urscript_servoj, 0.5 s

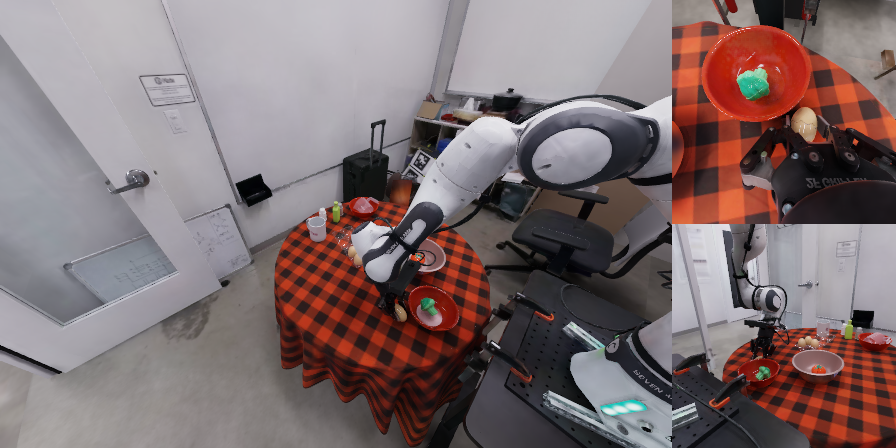R joints 4 53 7 -106 -5 126 7, 440 103 25, -53 -6 -84, -11 99 0, 46. Camera 290 520 748, 58 -52 -63, -68 -73 -3
servoj([0.0757, 0.9189, 0.1176, -1.8474, -0.0826, 2.2017, 0.1307])
rq_move(115)

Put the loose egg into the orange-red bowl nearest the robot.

servoj([0.0526, 0.6933, 0.1204, -2.0165, -0.0843, 2.2589, 0.1148])
rq_move(239)
